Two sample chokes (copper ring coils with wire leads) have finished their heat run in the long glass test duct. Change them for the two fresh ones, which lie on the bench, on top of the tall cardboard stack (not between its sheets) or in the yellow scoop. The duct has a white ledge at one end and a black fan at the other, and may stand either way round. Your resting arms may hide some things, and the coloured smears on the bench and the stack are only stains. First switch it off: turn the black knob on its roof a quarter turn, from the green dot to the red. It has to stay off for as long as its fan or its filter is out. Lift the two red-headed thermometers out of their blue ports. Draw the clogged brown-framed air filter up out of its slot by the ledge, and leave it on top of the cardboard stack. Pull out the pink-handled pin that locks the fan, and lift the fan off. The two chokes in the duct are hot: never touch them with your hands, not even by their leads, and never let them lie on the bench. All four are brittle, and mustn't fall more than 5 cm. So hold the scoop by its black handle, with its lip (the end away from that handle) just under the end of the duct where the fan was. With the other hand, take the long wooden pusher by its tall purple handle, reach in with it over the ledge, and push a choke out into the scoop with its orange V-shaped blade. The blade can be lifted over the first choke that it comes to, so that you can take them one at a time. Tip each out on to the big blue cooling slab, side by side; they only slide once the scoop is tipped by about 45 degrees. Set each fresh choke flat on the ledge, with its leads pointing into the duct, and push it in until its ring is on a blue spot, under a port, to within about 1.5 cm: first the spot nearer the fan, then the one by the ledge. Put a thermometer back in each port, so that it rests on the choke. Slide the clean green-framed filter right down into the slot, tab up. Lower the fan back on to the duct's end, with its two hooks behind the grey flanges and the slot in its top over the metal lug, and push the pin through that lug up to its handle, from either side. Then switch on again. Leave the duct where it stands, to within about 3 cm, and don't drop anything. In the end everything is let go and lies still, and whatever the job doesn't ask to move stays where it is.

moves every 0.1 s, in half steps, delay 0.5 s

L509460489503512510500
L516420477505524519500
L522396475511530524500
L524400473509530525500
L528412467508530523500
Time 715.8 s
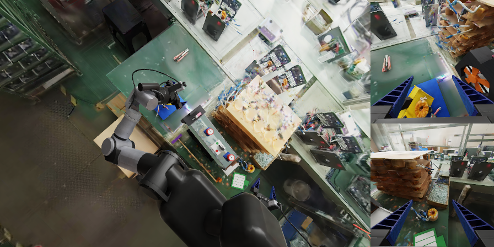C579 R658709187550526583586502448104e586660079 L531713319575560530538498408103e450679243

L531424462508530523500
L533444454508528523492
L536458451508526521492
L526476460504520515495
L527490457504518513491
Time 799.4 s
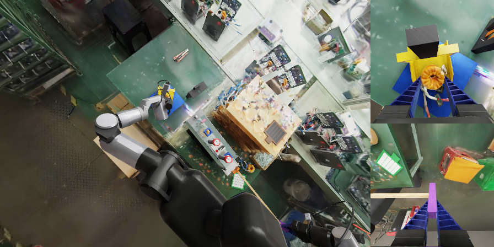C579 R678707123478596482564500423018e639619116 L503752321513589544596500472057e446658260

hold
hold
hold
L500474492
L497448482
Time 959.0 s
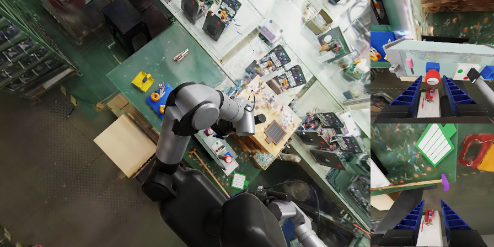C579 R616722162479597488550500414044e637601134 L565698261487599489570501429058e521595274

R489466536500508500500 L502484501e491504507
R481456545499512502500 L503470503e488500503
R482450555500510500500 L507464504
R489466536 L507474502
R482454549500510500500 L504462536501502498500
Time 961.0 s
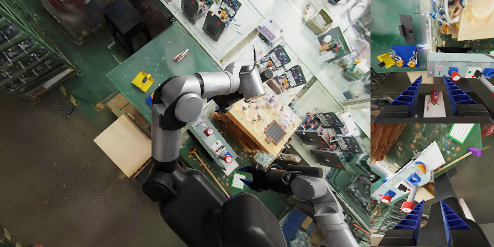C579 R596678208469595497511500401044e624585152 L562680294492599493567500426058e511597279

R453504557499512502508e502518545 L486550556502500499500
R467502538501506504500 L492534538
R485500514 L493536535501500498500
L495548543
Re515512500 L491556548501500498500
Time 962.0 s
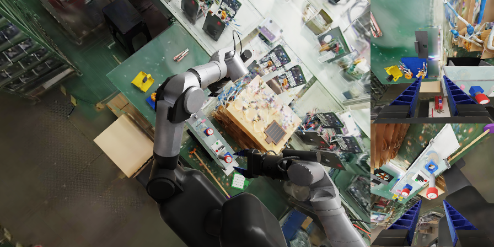C579 R586672225466594501496500400058e622586163 L558697319496600497565500424058e514609285

L497530528501500498500
Re510510499 L497528528
Re512512499 L494528524
L499522519501500498500
L498518515
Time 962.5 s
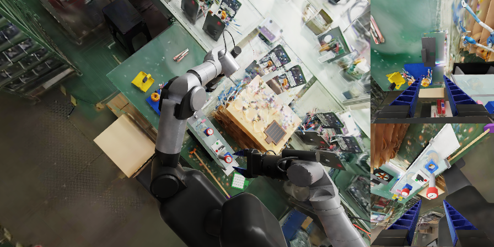C579 R585672225466594501496500400058e624588163 L557708328497600498564500423058e517617288

L499514513
L498512509
L498510507
L500508506
L500508506
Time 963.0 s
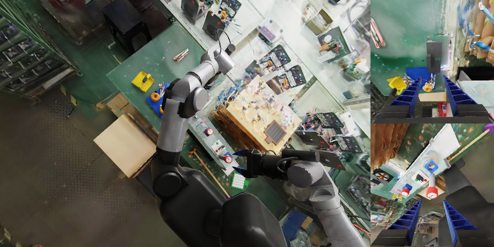C579 R585672225466594501496500400058e625590163 L556714334499600499563500423058e520624289

L500508506
L497508505
L499504502
Re508508500
Re508508500
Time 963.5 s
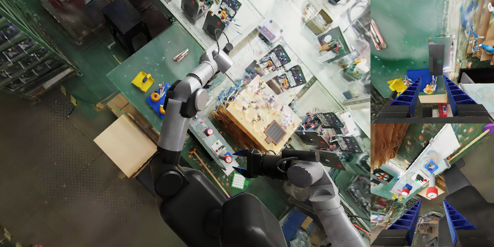C579 R585672225466594501497500400058e625590163 L556717337499600500563500423058e522627289

hold
hold
hold
R494516502500502500500
R490528503500506500500
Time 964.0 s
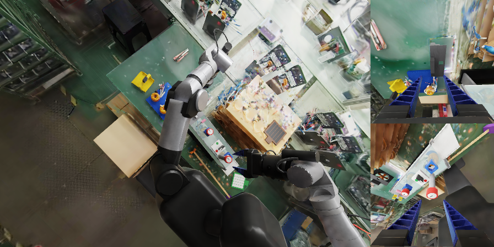C579 R585672225466594501496500400058e626590163 L555718338499600500563500423058e522629289

R489530499
R491524498498502501500
R494520500
R496518499
R493518498
R493518498
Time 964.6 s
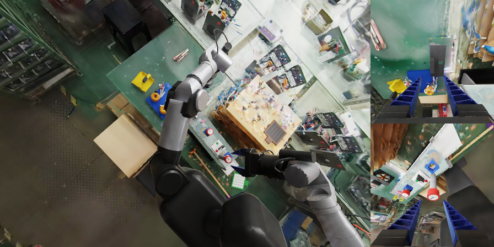C579 R584675226466594503494501400058e626591164 L555718338500600499564500423058e522629289

R495516497
R495516497
R498512499
R499506498499500498462e507508502
R499504498499500498462e506508500
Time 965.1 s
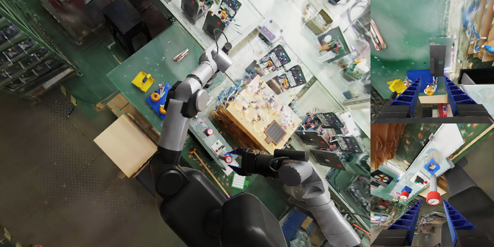C579 R582679226465594503493500400058e627592165 L555718338500600499564500423058e522629289

R495500497500500500476
R498500499500500500485
R499500498500500500485
R499500498500500500485
R498500501
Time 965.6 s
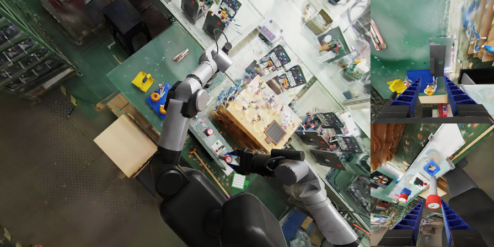C579 R582681226466594503493500400041e627593166 L555718338500600499564500423058e522629289

R498500501
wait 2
R498476501
R500450500
R519450503
R534468503
R528482503
R525494501
R525500499
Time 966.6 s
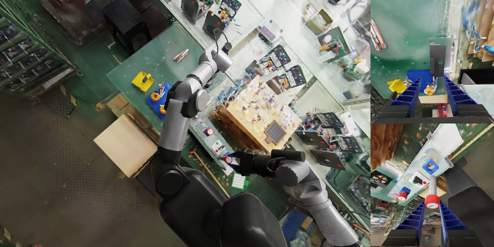C579 R582678226466594502493499400036e627593165 L555718338500600499564500423058e522629289

R527502499
R523502500
R518502499
R516502500
R515502500
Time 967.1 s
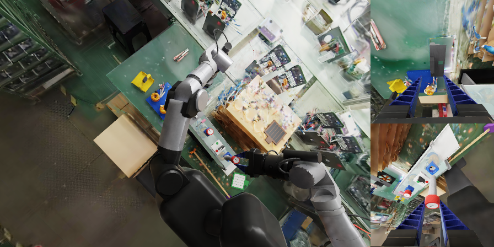C579 R588672226466594503493500400036e628592162 L555718338500600499564500423058e522629289

R510506499
R506512498
R504510499
R501504498
hold
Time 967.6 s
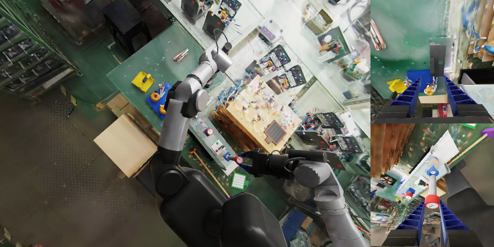C579 R592672226466594503493500400036e629593162 L555718338500600499564500423058e522629289

Re506508500
Re506508500
hold
hold
hold
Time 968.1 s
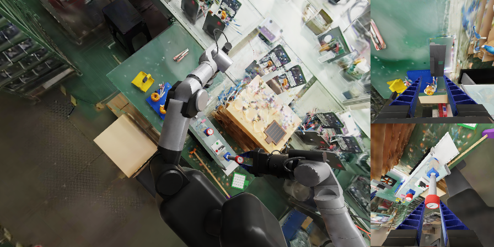C579 R593673226466594503493500400036e629594162 L555718338500600499564500423058e522629289

R502506499
R504512499503500497490
R502514499
R502514499
R502512501
R500514500
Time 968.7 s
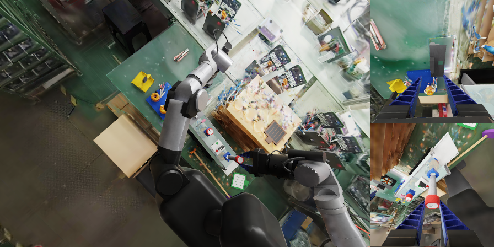C579 R593673226466594503493500400036e630595162 L555718338500600499564500423058e522629289

R500516500
R502518499
R502518501
R502518501
R502518501
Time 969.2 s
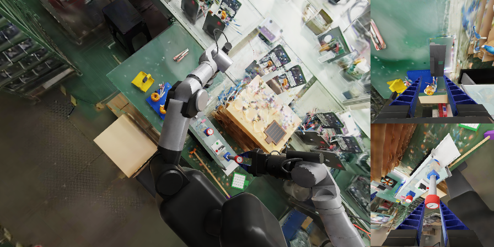C579 R593676226467594504493502400036e631595161 L555718338500600499564500423058e522629289

R502516501
R502516501
R502516501
R502516501
R501516502
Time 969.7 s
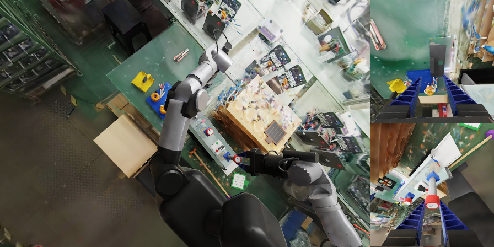C579 R593680226467594504492502400036e631596162 L555718338500600499564500423058e522629289

R501518502
R502518501
R502516501
R502516501
R502516501
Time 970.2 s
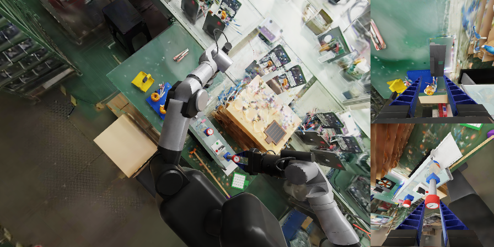C579 R593683226467594504492501400036e632597162 L555718338500600499564500423058e522629289

R502516501
R502516501
R502518501e509514502
R502518501e509514502
R501514502
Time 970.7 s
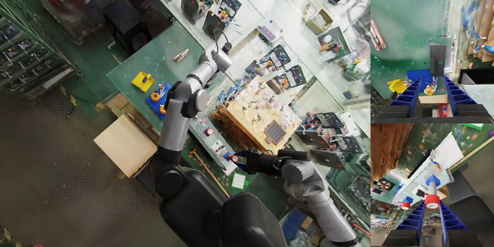C579 R593686226467594504492501400036e632599163 L555718338500600499564500423058e522629289

R501514502
R501510502
R501510502
R501514502
R501516502
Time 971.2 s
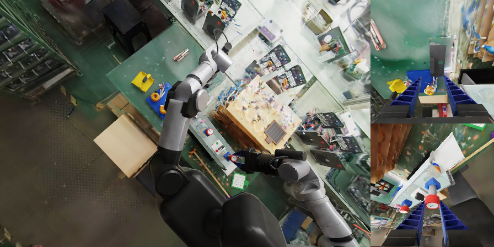C579 R594690226467594504493501400036e634601164 L555718338500600499564500423058e522629289

R501516502
R501516502
R501512502
R501512502
R501514502
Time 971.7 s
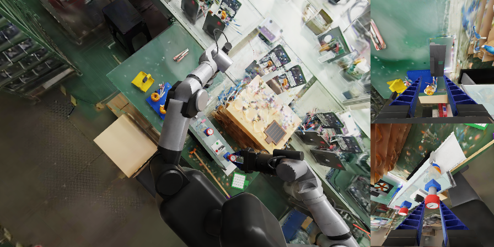C579 R593692226467594504493501400036e634602165 L555718338500600499564500423058e522629289

R501512502
R501512502
R501514502e508514500
R500500500
R500500500
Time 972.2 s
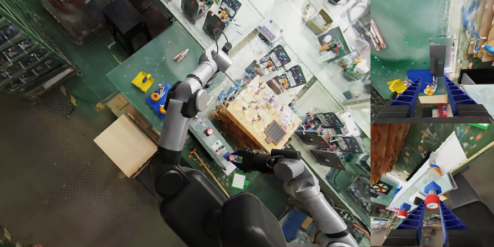C579 R593695226467594504492501400036e634603165 L555718338500600499564500423058e522629289

R500500500
hold
hold
R500500500500500500523
R500500500500500500523
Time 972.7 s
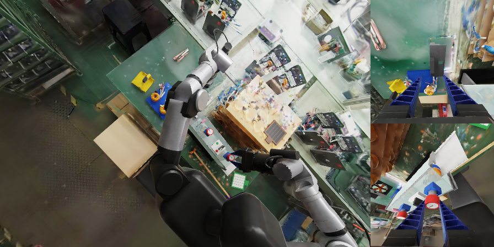C579 R593696226467594504493501400036e635604165 L555718338500600499564500423058e522629289

R500500500500500500517
hold
hold
hold
hold
R508478500
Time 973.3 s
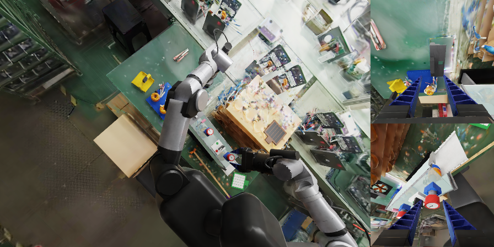C579 R593696226467594504493501400056e635604165 L555718338500600499564500423058e522629289

R516454498
R528448490498514501500
R535454478497528503500
R535476469495536504500
R530492467493538504500
R526504468491538505500
R525508470490538507500
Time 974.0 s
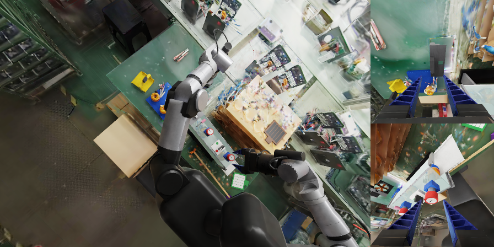C579 R595690225467594504491501400058e635603162 L555718338500600499564500423058e522629289

R524516473488536508500
R525520477488536508500
R523524477488536510500
R522526475486538510500
R521526478486538510500
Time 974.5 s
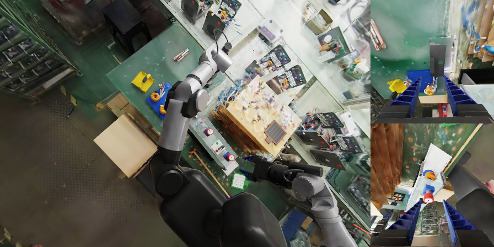C579 R603686218466594509459494409058e637600149 L555718338500600499564500423058e522629289

R521526480486536510500
R521528478486536510500
R523528479486538508500
R521528480486536508500
R521528478486536508500
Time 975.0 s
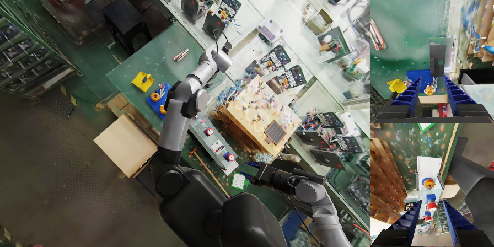C579 R609691212462592511432480429058e638602141 L555718338500600499564500423058e522629289

R521528478486538510500
R521530478486536510500
R523530479484536509500
R525530478484538509500
R523528479486536508500
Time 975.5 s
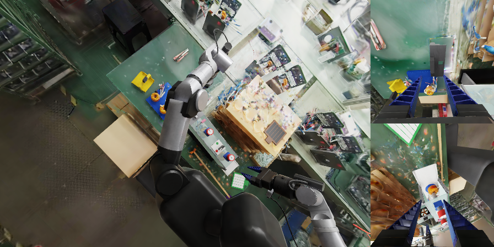C579 R615697207459590513415467458058e639605136 L555718338500600499564500423058e522629289

R523530479485536506500
R525530478485536506500
R525530477483538507500
R525530477483538507500
R525530478485536506500
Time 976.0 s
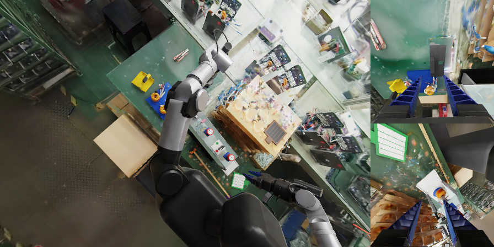C579 R620704202456588515410456493058e639607133 L555718338500600499564500423058e522629289

R527532476485536506500
R527532476483536507500
R528534475483538505500
R528534475483536505500
R526534474483536505500
